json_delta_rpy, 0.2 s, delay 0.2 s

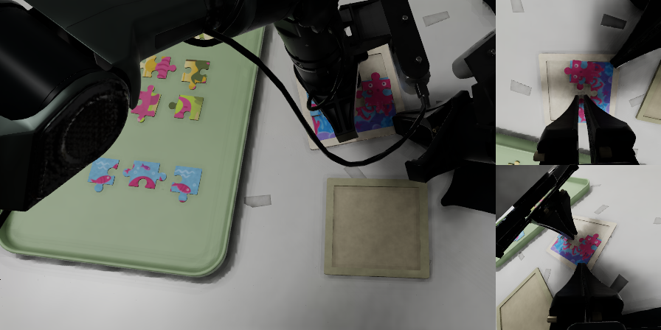R 321 -55 15, 35 75 -56, 70 -61 -37, 0. L 356 13 19, 5 -18 -98, -97 -25 0, 7. Camera 1 0 709, 36 15 -92, 6 -99 -14

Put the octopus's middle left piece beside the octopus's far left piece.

{"left": {"position": {"x": 0.1, "y": -1.0, "z": 0.1}, "grip": 0.02}}
